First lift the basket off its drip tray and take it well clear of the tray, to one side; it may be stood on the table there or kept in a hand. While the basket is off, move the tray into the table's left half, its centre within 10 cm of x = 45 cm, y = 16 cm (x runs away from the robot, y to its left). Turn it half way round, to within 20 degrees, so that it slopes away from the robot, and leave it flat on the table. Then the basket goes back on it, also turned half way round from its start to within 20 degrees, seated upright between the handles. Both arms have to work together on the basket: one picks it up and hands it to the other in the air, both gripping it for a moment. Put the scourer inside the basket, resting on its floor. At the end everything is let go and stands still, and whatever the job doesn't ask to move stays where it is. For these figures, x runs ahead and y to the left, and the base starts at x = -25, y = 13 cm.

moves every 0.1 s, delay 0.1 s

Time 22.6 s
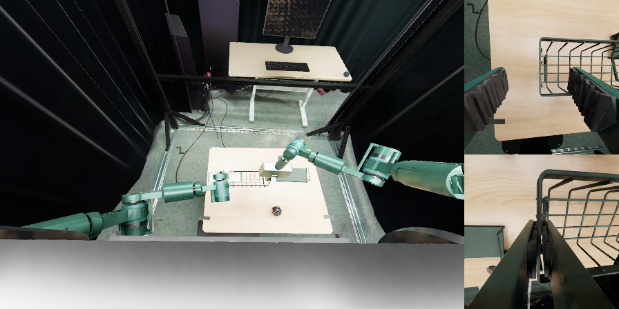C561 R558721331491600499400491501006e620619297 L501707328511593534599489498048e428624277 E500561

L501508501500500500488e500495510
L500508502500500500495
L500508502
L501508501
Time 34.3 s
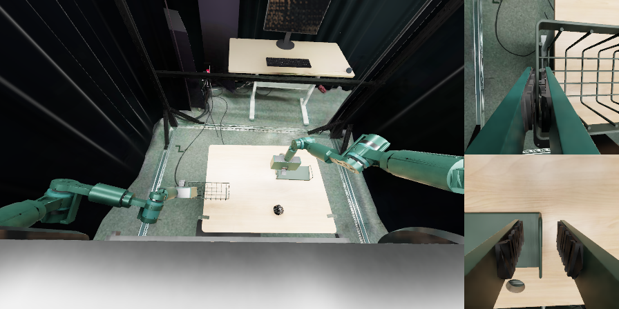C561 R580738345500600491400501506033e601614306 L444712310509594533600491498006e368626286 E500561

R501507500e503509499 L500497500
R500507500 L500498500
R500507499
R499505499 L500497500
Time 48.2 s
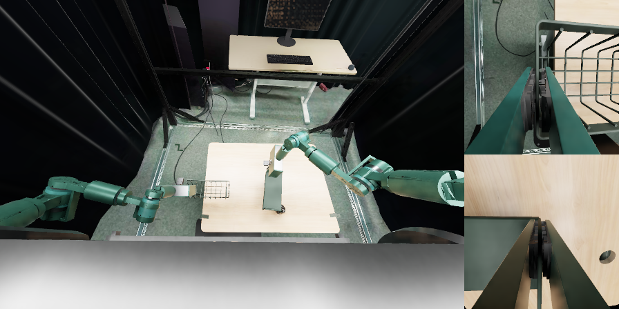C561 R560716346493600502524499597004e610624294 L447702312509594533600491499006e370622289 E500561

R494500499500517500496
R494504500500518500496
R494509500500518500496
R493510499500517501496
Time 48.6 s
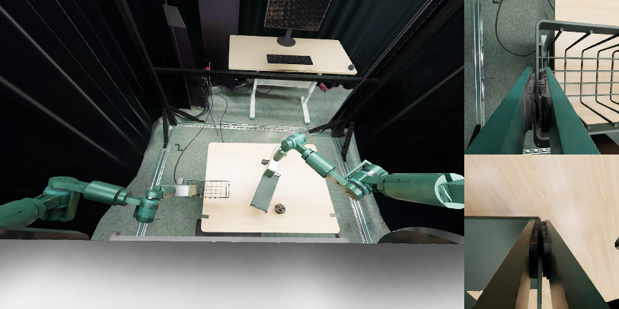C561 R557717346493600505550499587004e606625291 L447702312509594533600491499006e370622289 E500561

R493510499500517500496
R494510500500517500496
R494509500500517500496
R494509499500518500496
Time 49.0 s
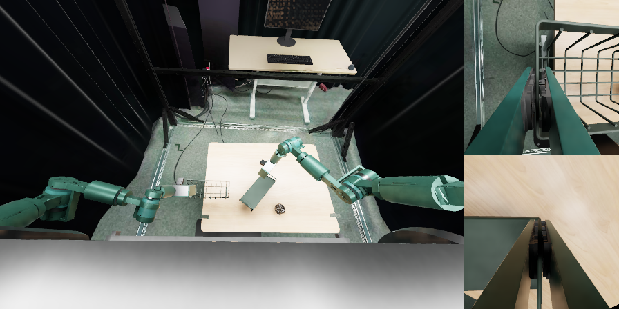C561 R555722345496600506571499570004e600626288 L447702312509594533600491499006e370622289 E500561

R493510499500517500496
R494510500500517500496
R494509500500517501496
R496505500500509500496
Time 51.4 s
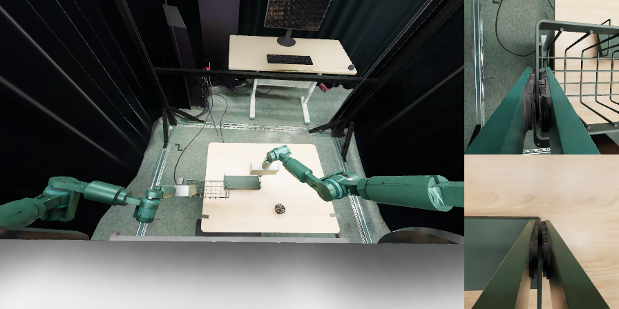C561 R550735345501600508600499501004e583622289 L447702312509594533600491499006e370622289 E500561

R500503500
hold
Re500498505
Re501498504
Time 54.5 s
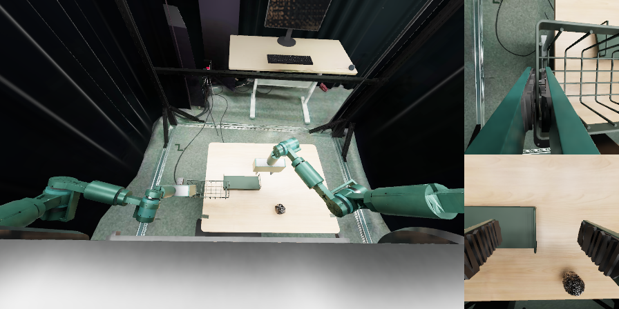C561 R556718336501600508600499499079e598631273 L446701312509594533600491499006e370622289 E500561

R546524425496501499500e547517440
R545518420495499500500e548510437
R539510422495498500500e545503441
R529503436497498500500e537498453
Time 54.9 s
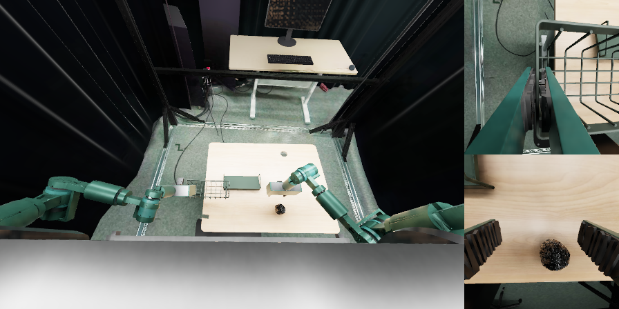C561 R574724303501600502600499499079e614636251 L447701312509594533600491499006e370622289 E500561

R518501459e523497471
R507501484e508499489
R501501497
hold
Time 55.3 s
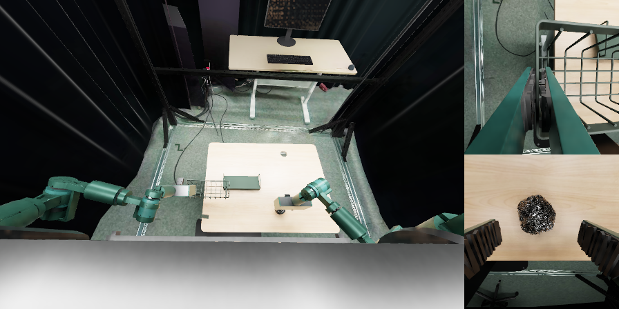C561 R578724293501600501600499501079e622635241 L447701312509594533600491499006e370622289 E500561

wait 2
R499504501499500500500
R498508501
R498509502
R497509502
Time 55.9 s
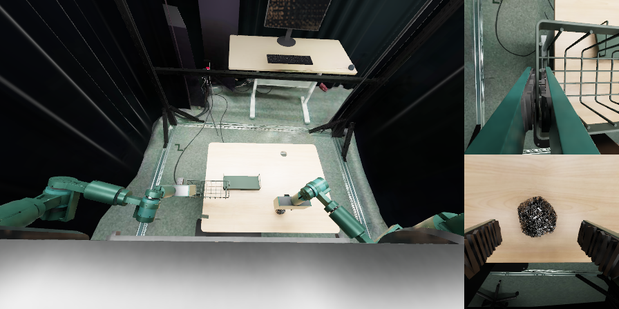C561 R577727294501600500600499500079e621635242 L447701312509594533600491499006e370622289 E500561

R497509502
R497509501
R497509501
R497508501
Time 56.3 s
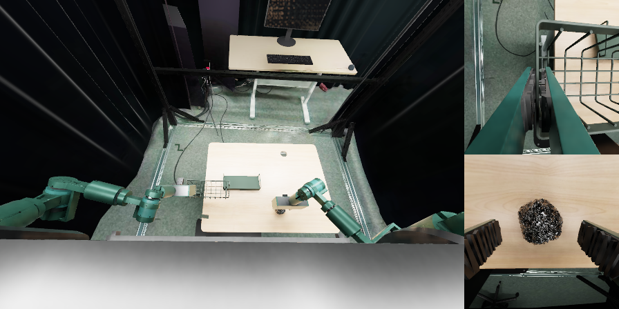C561 R576730294501600500600499500079e619636243 L447701312509594533600491499006e370622289 E500561

R498507501
R499507501
R500508500
R500507500
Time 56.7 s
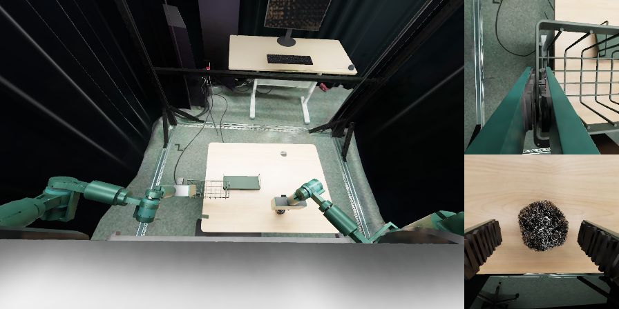C561 R576734294501600500600499500079e618636244 L447701312509594533600491499006e370622289 E500561

R500506500
R500505500
R500505500
R500505500
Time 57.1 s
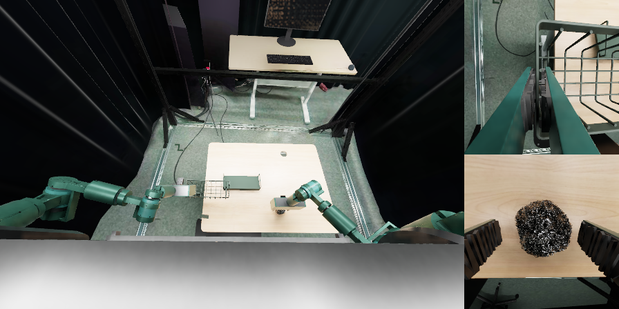C561 R576736294501600500600499500079e618636244 L447701312509594533600491499006e370622289 E500561

R499505500
R499504500
R500504501
R500504500
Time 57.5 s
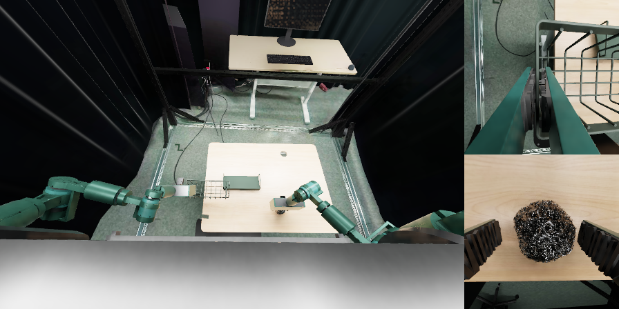C561 R576738294501600500600499500079e617636244 L447701312509594533600491499006e370622289 E500561

R500504500
R500505500
R500505500
R500505500
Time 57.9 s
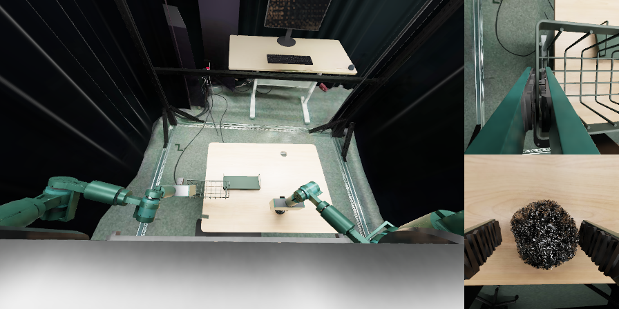C561 R576739294501600500600499501079e617636245 L447701312509594533600491499006e370622289 E500561

R500504500
hold
hold
hold
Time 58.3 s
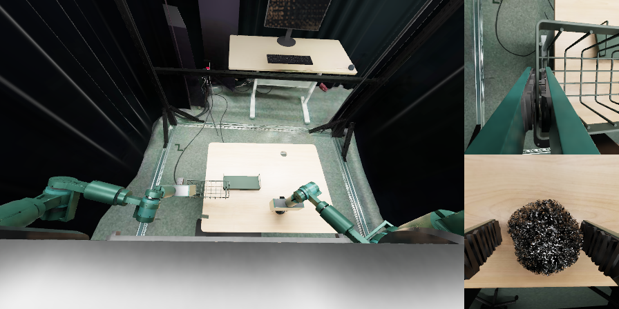C561 R576740294500600500600500501079e616636245 L447701312509594533600491499006e370622289 E500561

hold
R500500500499500500495
R500500500499500500495
R499501501500500500492
R500501500500500500492
R500500500500500500492
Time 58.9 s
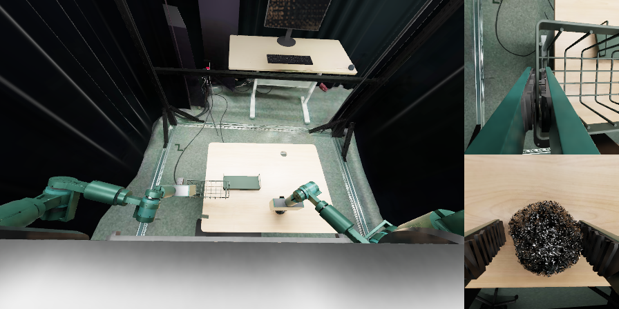C561 R576740294501600500600499501068e616636245 L447701312509594533600491499006e370622289 E500561

R500500500500500500492
R500501500500500500492
R500501500500500500492
R500500500500500500492
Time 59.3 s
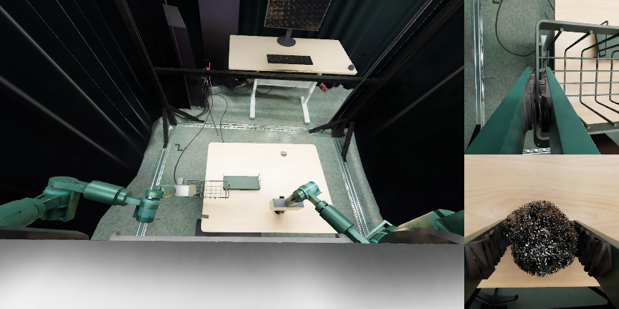C561 R576740294501600500600499501057e616636245 L447701312509594533600491499006e370622289 E500561

R500500500500500500492
R500501500500500500492
R500501500500500500492
R500501500500500500492
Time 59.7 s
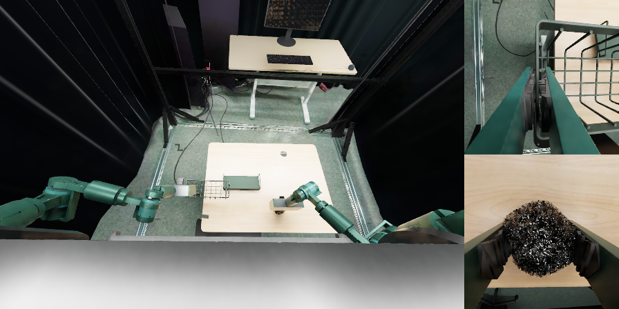C561 R576740294501600500600499501048e616636245 L447701312509594533600491499006e370622289 E500561

R500500500500500500495
R500500500500500500495
R500488500500500500506
R500476500
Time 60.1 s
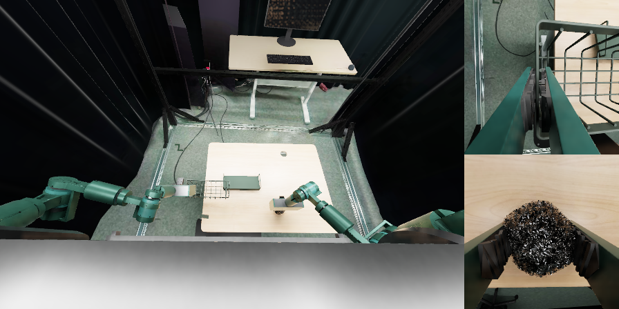C561 R575738294500600500600500501048e617636245 L447701312509594533600491499006e370622289 E500561

R500462500
R500452500
R500460499
R500470499
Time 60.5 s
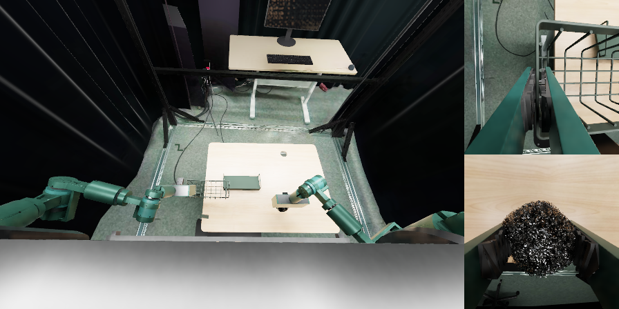C561 R575720295500600500600500501048e620636243 L447701312509594533600491499006e370622289 E500561

R501472500
R501472500
R500485500
R499497501
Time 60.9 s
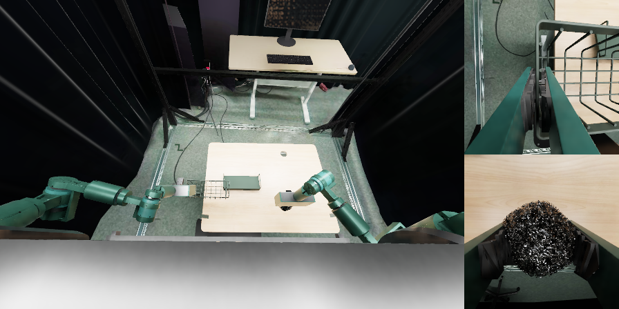C561 R575710294500600500600500501048e622635243 L447701312509594533600491499006e370622289 E500561

hold
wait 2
L503502502e502501500
L513507507e512503502
L526513512e526505505
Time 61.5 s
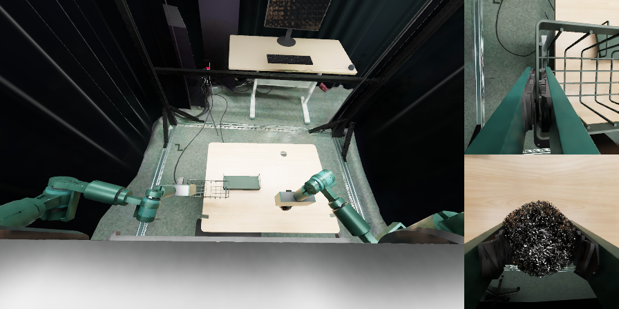C561 R575710294500600500600500501048e622635243 L448703314508594533600492499006e374623290 E500561

L537515516e538505507
L545515519e547504508
L550514521e553502507
L553510521e556499506
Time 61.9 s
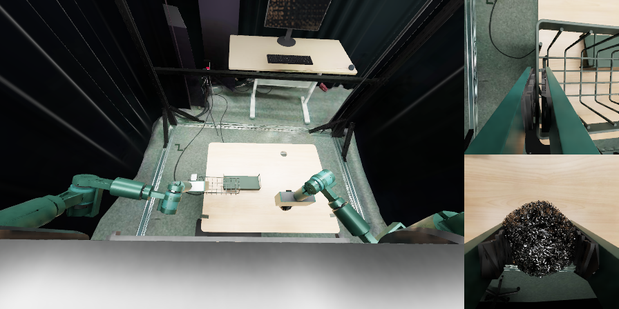C561 R575710294500600500600500501048e622635243 L466710322508594534600492499006e391624292 E500561

L553505519e556496504
L548501516e551493501
L540499513e543492500
L532497509500499499494e533493499
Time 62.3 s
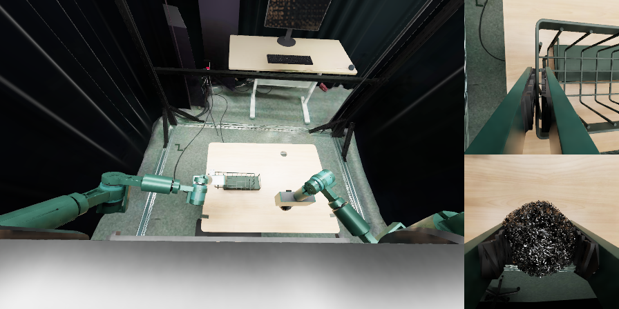C561 R575710294500600500600500501048e622635243 L486711329509594534600491499006e411622293 E500561

L519498505e519496499
L507500501e507499499
hold
hold
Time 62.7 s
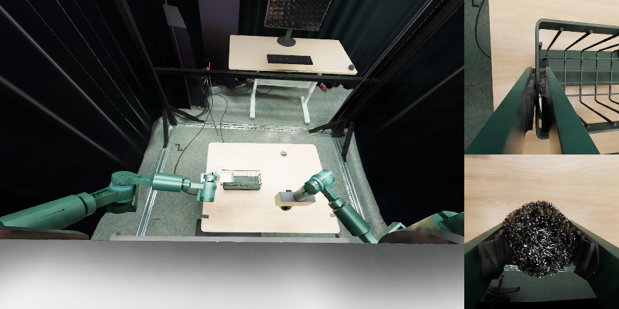C561 R575710294500600500600500501048e622635243 L491710331509594534600491500006e418620293 E500561

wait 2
L501500502
L502500503500500502494
L503500503
L504500503500499502494
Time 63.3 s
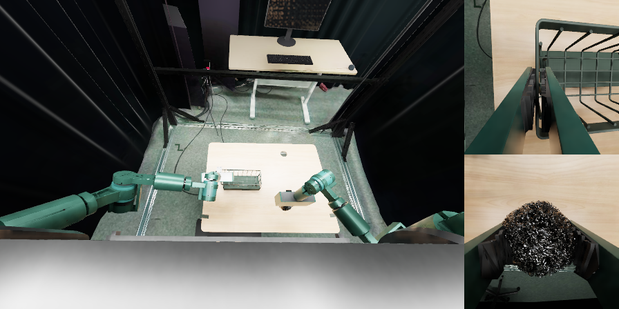C561 R575710294500600500600500501048e622635243 L492710332507594534600492500006e420619293 E500561

L503500503
L503500503501500502494
L503500503
L503500503500500502494
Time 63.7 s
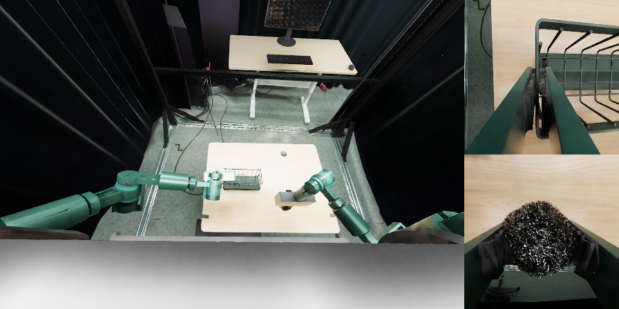C561 R575710294500600500600500501048e622635243 L493710333504594535600495501006e424618293 E500561

L503500503e511493505
L504500503500500502494e511492505
L503500504
L503500503500499502494
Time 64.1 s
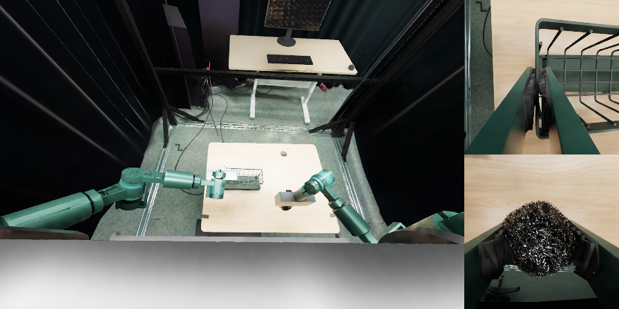C561 R575710294500600500600500501048e622635243 L494710334502594534600498501006e428615294 E500561

L501502502
L500504500
L499505500
L499504500
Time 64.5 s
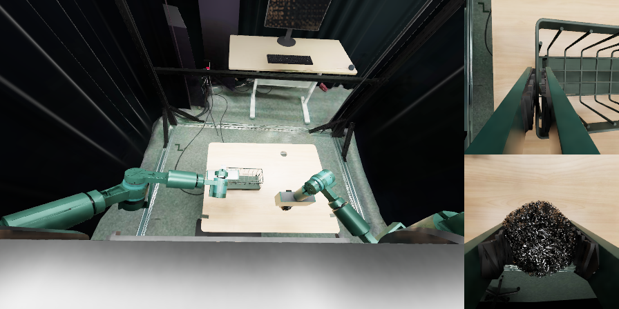C561 R575710294500600500600500501048e622635243 L494711335500594534600499502006e431615293 E500561

L499504500500501501494
L499505500e503497503
L499505499e503497503
L499504501
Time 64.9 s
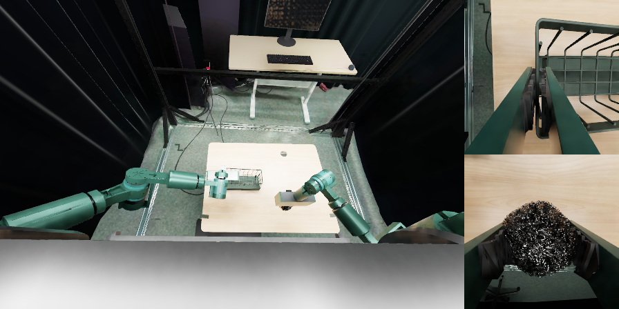C561 R575710294500600500600500501048e622635243 L494712334500594534600500500006e432614293 E500561

L500504501
L500505500
L500505499
L502504499
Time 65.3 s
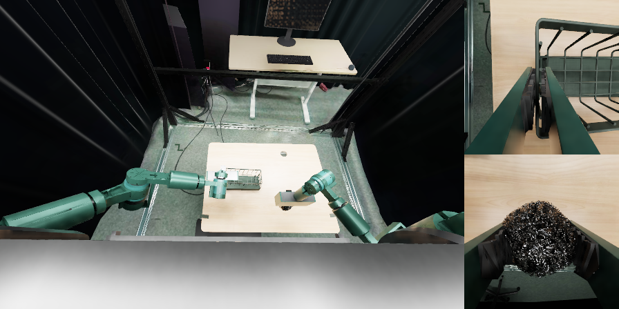C561 R575710294500600500600500501048e622635243 L494714335500594534600500501006e433614292 E500561

L504503500
L504503500
L503503500e505497502
L502502500e502496504
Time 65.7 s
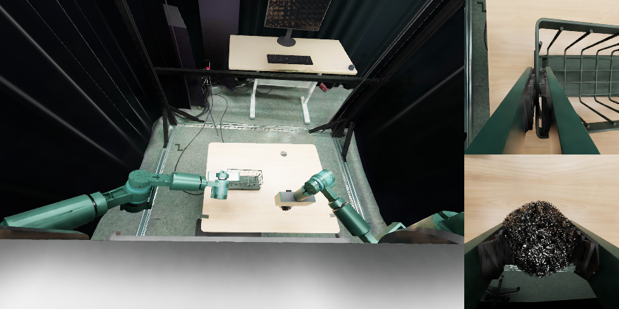C561 R575710294500600500600500501048e622635243 L495715335500594534600500501006e435614291 E500561

L502502501500500499494
L502504500500499498494
L502504500500499498494
L501504500500500498494
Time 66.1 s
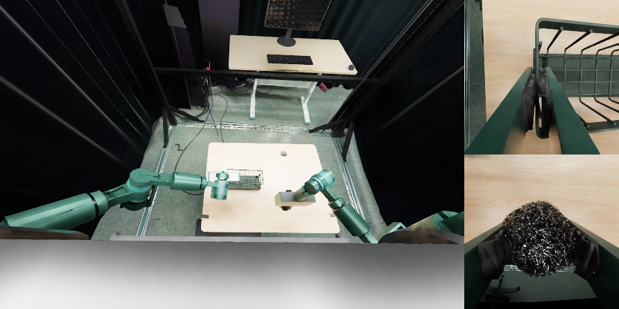C561 R575710294500600500600500501048e622635243 L496716335501594534600498502006e435613291 E500561

L501505500
L501505500500500498494
L501503500e498499504
L501504500
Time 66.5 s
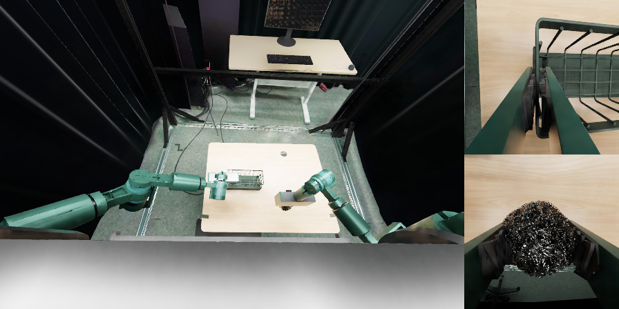C561 R575710294500600500600500501048e622635243 L496718335504594534600496501006e434614291 E500561

L501504501501500498494
L501505500
L499504501
L500503500500500499494
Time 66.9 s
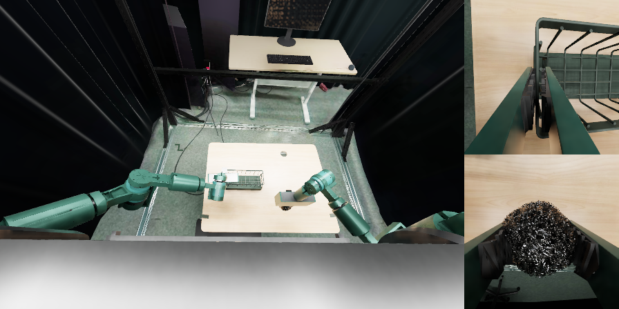C561 R575710294500600500600500501048e622635243 L497720335506593535600494501006e434614291 E500561

L500505499
L499505500500500499494
L500505500500500498494e498500504
L501503500e499499504
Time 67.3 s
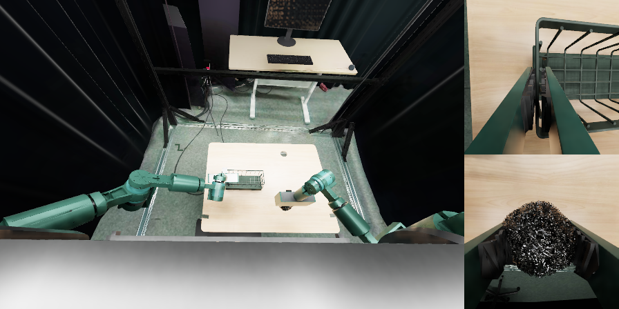C561 R575710294500600500600500501048e622635243 L498721335508593535600491501006e434614291 E500561

L499502500
L499502500
L500502500
hold
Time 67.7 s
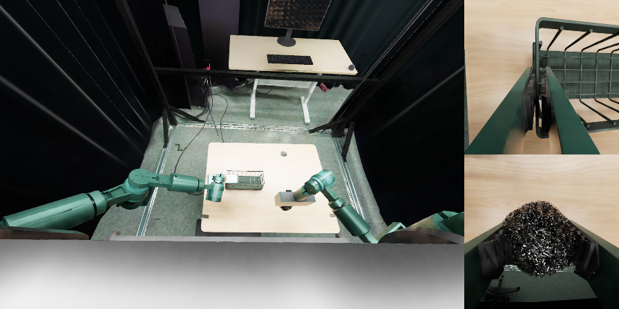C561 R575710294500600500600500501048e622635243 L497722335508593535600491501006e434614291 E500561

hold
hold
hold
L499501500500500500522
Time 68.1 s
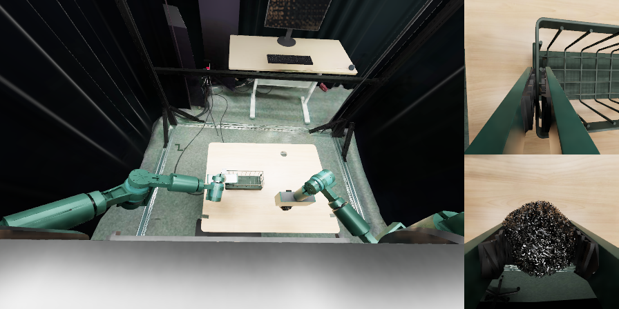C561 R575710294500600500600500501048e622635243 L497722335508593535600491501006e434614291 E500561

L500501500500500500522
L500501501500500500516
hold
hold
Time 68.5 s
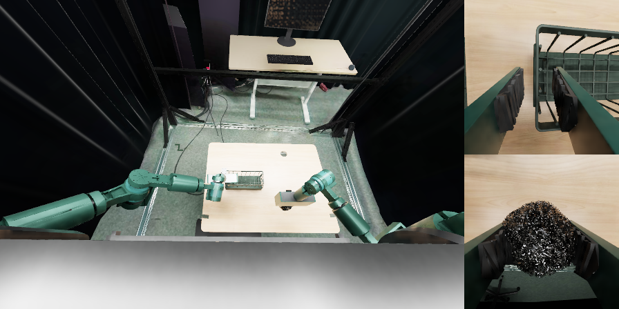C561 R575710294500600500600500501048e622635243 L497722335508593535600491501027e433614292 E500561

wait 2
L499492497
L498483494
L499479492
L498478492
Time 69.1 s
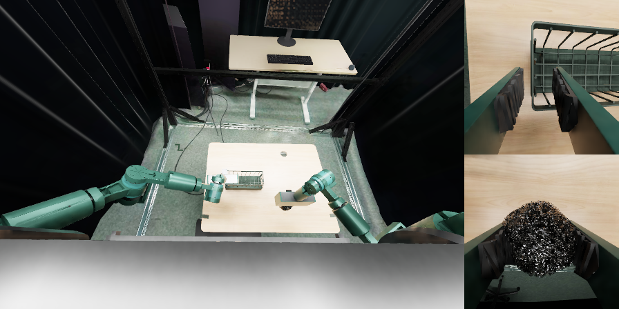C561 R575710294500600500600500501048e622635243 L497716332509593535600490501027e428613297 E500561

L491467496
L484457500
L473456504
L467457501
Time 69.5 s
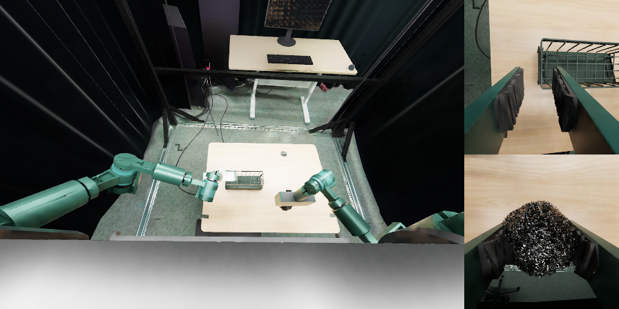C561 R575710294500600500600500501048e622635243 L491699330509593534600490500027e417610306 E500561

L463458503
L464459502
L481477501
L494496502
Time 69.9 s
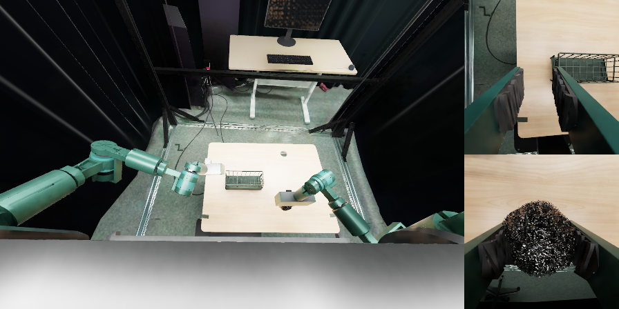C561 R575710294500600500600500501048e622635244 L478684332508593536600491501027e404607313 E500561

hold
hold
R496501505e495501505
R485504520500502500500e483503517
R470504538501503501500e467503532
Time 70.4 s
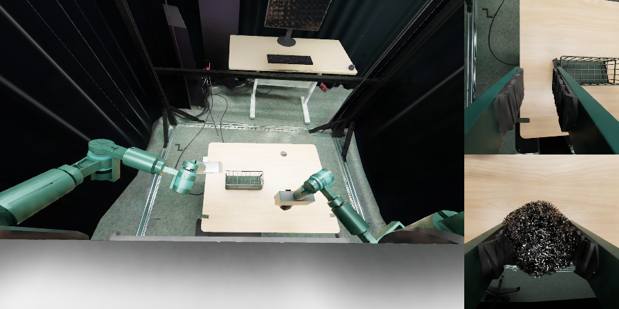C561 R573711298501600499600499499048e617635249 L478684332508593536600491501027e403606314 E500561

R455501552502502501500e454500544
R445496557501501501500e446494552
R438488557501500502500e443487554
R437480553502498502500e445480550
